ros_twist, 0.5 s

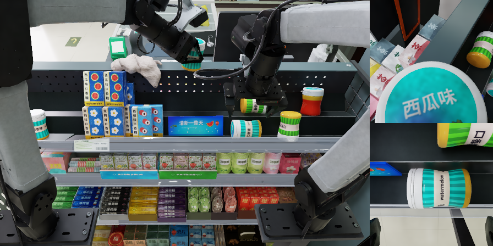R 239 -184 110, 12 2 -99, -2 -100 -3, 94. L 372 -48 198, 36 -65 -67, -85 -52 4, 48. Camera -244 -3 551, 71 -3 -70, -3 -100 1

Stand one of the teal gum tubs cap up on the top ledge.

right_twist: {linear: {x: 0.000, y: 0.002, z: 0.000}, angular: {x: 0.00, y: 0.00, z: 0.00}}
right_gripper: {position: 0.094}
left_twist: {linear: {x: -0.002, y: -0.041, z: -0.012}, angular: {x: -0.02, y: -0.03, z: -0.06}}
left_gripper: {position: 0.037}
